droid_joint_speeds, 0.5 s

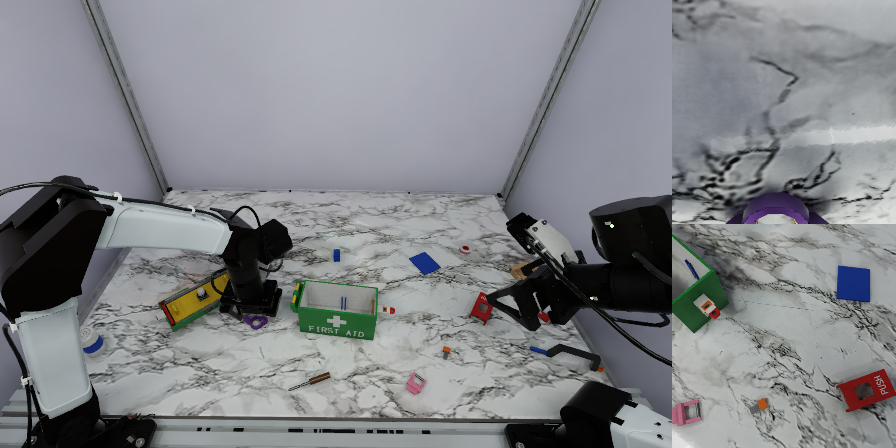R joints 34 37 53 -61 -2 -2, 162 -285 236, 58 43 -69, 60 -80 0, 95. L joints -44 108 69 -51 1 -39, 239 167 26, 1 -1 -100, -7 -100 1, 70. Camera -175 -1 643, 76 0 -65, 1 -100 1

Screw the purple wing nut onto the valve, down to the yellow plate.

[0.00, 0.00, 0.00, 0.00, 0.00, 0.00, 0.00, 0.00, 0.00, 0.00, 0.00, 0.00, 0.00, 0.27]
